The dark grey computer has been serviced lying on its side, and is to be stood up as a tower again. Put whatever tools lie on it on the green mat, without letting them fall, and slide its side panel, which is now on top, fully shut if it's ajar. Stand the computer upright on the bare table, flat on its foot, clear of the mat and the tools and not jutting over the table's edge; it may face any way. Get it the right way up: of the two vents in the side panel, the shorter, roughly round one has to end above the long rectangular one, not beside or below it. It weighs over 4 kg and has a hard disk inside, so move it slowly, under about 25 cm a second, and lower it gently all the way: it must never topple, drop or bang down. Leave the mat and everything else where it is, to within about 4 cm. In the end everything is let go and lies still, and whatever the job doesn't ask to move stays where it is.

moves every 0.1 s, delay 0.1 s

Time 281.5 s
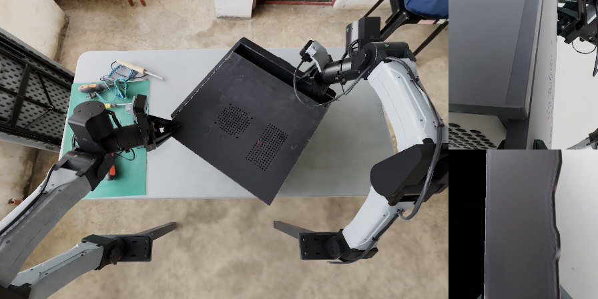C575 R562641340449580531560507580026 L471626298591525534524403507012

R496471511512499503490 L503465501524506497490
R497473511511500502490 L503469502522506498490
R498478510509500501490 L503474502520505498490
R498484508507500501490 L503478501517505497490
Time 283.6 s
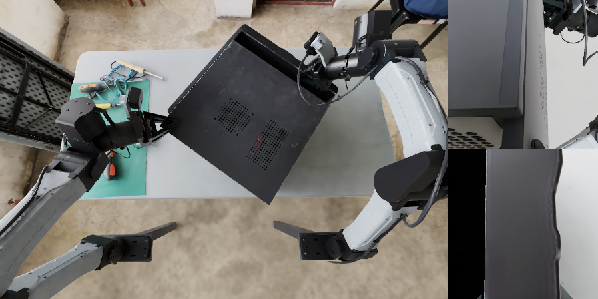C575 R561634342446576538560503580026 L471619298593519532523403490010

R511497503504508501490 L505477522515505502490
R512498503504508501490 L507475523516505502490
R512499502503509501490 L507474524517505502490
R512501502503509502490 L507474525518505502490
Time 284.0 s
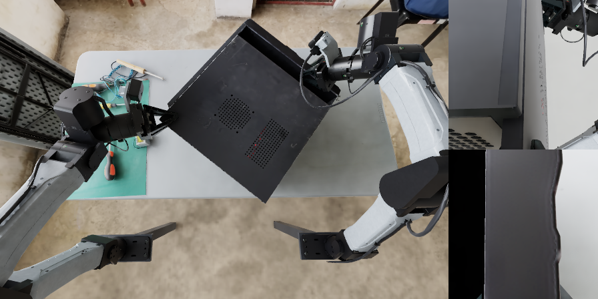C575 R563633341447574541563502578026 L471617300594520529525404486010

R512503502503510502490 L506474526518505503490
R511504501502510502490 L506472527518505503490
R511504501502511502490 L506471528519505503490
R511503502502511501490 L507471528520504503490
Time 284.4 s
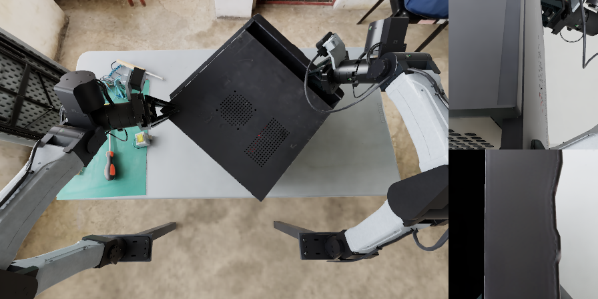C575 R567632340448571547568501573026 L473614305595521523526406480010

R512503502503512501490 L507470528521504504490
R512504502503513501490 L507470529522504504490
R511505501503513501490 L507469529523504504490
R511506502503513501490 L507471529523503504490
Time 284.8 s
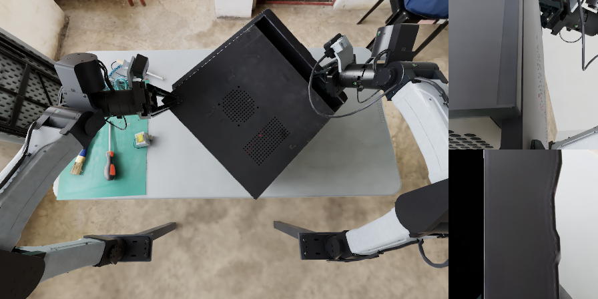C575 R570631338450569552574502568026 L474610309596523518527407474010

R510506503503512501490 L507471529523503504490
R510506503504512500490 L507472528523503504490
R510506503504513500490 L508472528524503504490
R509506503505513500490 L508473527524503503490
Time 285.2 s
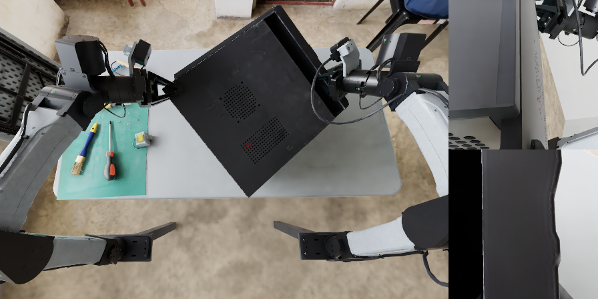C575 R572630335453568557579503561026 L476607313596524514528410467010

R510505504505512499490 L508474526524503503490
R509505505506512499490 L508475525525504503491
R509504506507512499490 L509475524525504504491
R509505507507512498490 L509476523526504504491
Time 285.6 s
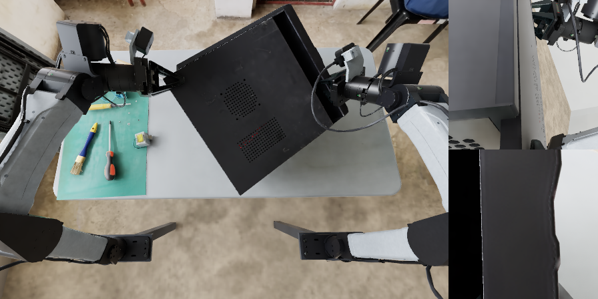C575 R574631331457567561584505554026 L477604317596525510527412461010

R509504508508512498490 L509476522526504503491
R509504509508511498490 L509478520526504503491
R509504509508511497490 L509478519527504503491
R507504511508509497490 L508479516525503502490
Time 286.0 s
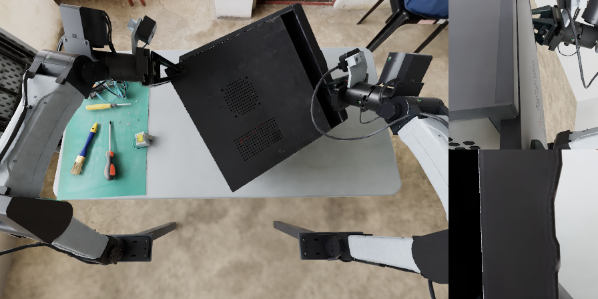C575 R575631328461565565588505548026 L478602321596526507526414456010

R507504512508509497490 L508479515526503502490
R507504512508510497490 L508478515526503502490
R507504512508510497490 L508477517527504501490
R507503513509511497490 L508477516527504501490
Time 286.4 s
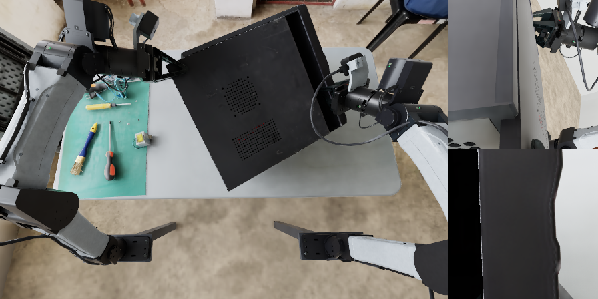C575 R575631326463565566590506544026 L479601322596527505526416452011

R507502514510510496490 L508477514527504501490
R507502515510510496490 L508477512527505500490
R507501517510508496490 L508478511526504500490
R507500519510507496490 L507479509524503500490
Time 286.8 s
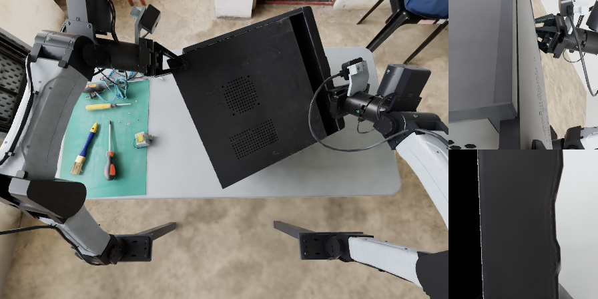C575 R575632324466565568592507540026 L480600324596528504526418449011

R507499520510506495490 L507479507523503499490
R507499521510506495490 L507479507523503499490
R507499521510506495490 L506479508523503499490
R507498521510506496490 L506479507522502499490
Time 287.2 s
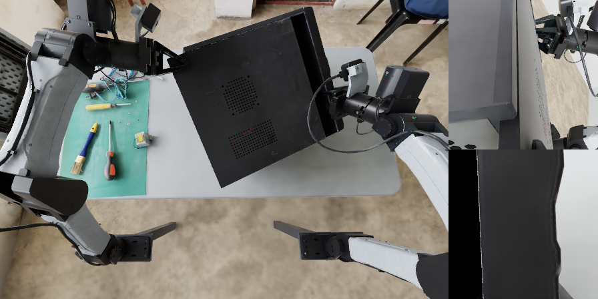C575 R575633323467565568592507539026 L480600325596529504526419447011

R508496521510505495490 L506480507521502498490
R508496520510505495490 L506482506520502498490
R508496520510504496490 L506482506518502498490
R508496520510504496490 L505482506518502498490
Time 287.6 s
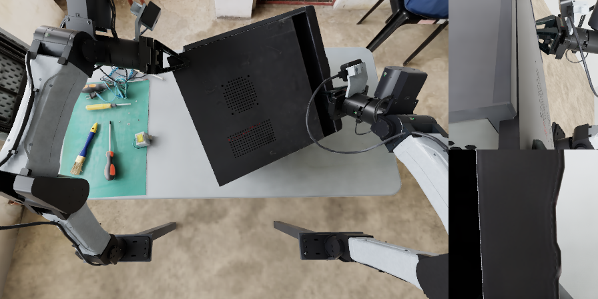C575 R575633323468565569592506538026 L480599325596529504526421444012

R508496520509504496490 L506482506517502498490
R508497520509504496490 L505484506516501497490
R508497520509503496490 L504486507514501497490
R508497520509503496490 L504486507514501497490
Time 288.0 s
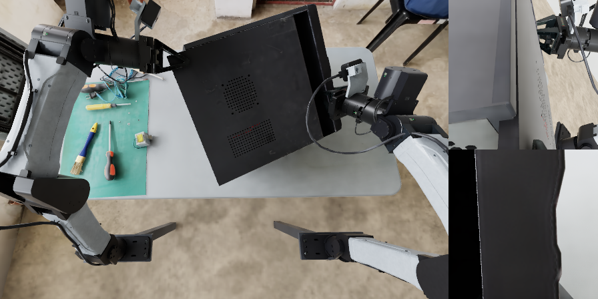C575 R575632324468564570593506537026 L480599325595530505527424441012

R507497519509503496490 L504487507514501497490
R507497519509503496490 L504486507514501497490
R507497519509503496490 L504486507514501497490
R507497519509503496490 L504487507514501497490
R506497519509503496490 L504486507514501497490
R507497519509503496490 L504486507514501497490
R507497519509503496490 L504486507514501497490
R507497519509503496490 L504486507514501497490
R500500500500500500490 L500500500500500500490
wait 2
R501500502
R501500503
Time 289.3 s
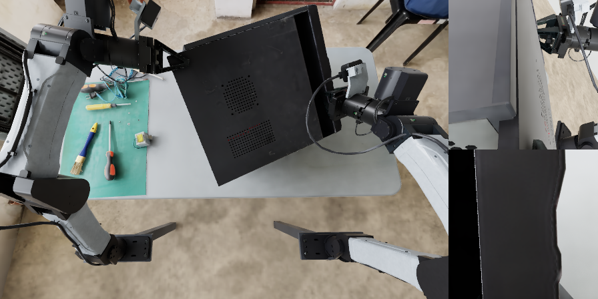C575 R575632323468565569593506537026 L480598324595530504527424441012

R501500504
R500498505 L499499502
R499496507 L498499503
R498493509502500500490 L497498504
R497491511 L495497505500499499490
R496488514503499499490 L494498507
R495486517504499499490 L493499509501498497490
